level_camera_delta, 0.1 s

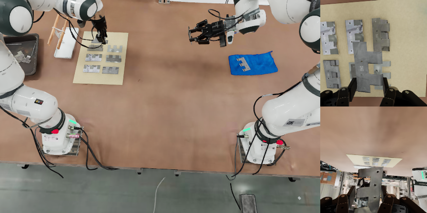R 183 854 762, -92 40 3, 0 7 -100, 51. L -312 945 808, 0 100 -4, 7 4 100, 51. Camera 1067, 2 93 37, 100 -2 0

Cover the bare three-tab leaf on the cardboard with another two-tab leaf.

R469512512482506509481 L538537522502500499481
